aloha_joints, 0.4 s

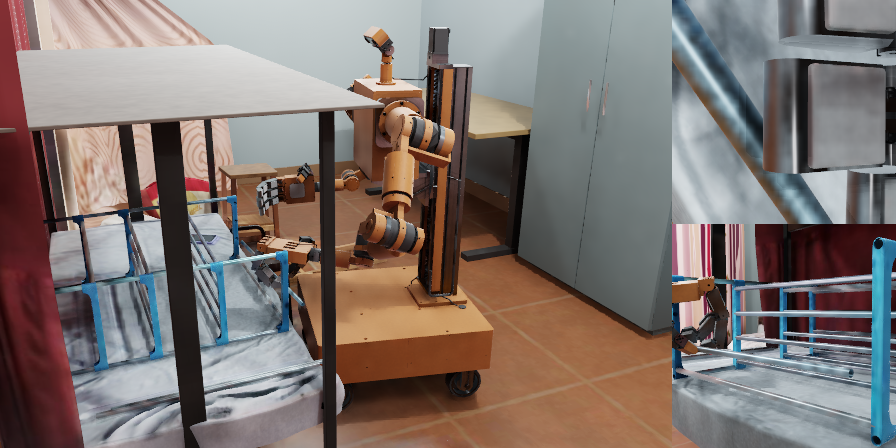R joints 54 -69 -85 -94 19 -27 90, 321 -323 216, -5 99 12, -59 -12 80, 114, tips -130 -31 146, -226 -161 109, -204 -194 105, -175 -219 94. L joints -109 -45 -5 106 87 -61 64, 436 265 88, 0 -1 -100, 90 44 -1, 0, tips -139 68 119, -121 92 110, -67 84 91, -45 108 82. Torso joints 358. Base. Camera 583 2129 964, -17 -92 -34, -98 18 0
[-1.903, -0.789, -0.091, 1.843, 1.526, -1.072, 1.125, 0.00, -0.139, 0.068, 0.119, -0.121, 0.092, 0.110, -0.067, 0.084, 0.091, -0.045, 0.108, 0.082, 0.950, -1.202, -1.485, -1.638, 0.331, -0.479, 1.568, 1.00, -0.130, -0.031, 0.146, -0.226, -0.161, 0.109, -0.204, -0.194, 0.105, -0.175, -0.219, 0.094, 0.358, 0.000, 0.000, 0.000]

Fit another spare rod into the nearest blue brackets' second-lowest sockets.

[-1.913, -0.798, -0.098, 1.829, 1.518, -1.062, 1.122, 0.00, -0.140, 0.069, 0.118, -0.122, 0.092, 0.110, -0.067, 0.084, 0.091, -0.045, 0.108, 0.082, 0.950, -1.202, -1.485, -1.638, 0.331, -0.479, 1.568, 1.00, -0.131, -0.031, 0.146, -0.225, -0.161, 0.110, -0.203, -0.194, 0.105, -0.174, -0.219, 0.094, 0.358, 0.000, 0.000, 0.001]
